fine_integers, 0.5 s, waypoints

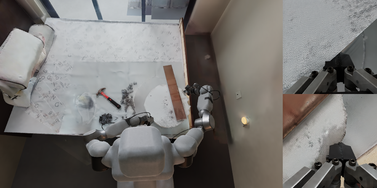R 569 -452 84, 33 37 -87, 76 -65 2, 0. L 279 -124 65, 10 -61 -79, -98 -17 1, 0. Camera 31 -10 1487, 36 0 -93, -5 -100 -2
56886,-45176,8446,-25934,-11966,-7008,0,27851,-12362,6532,20151,-16858,6842,0

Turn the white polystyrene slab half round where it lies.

59231,-45250,7882,-25774,-11913,-7067,0,25706,-12729,7767,19948,-16794,7182,0
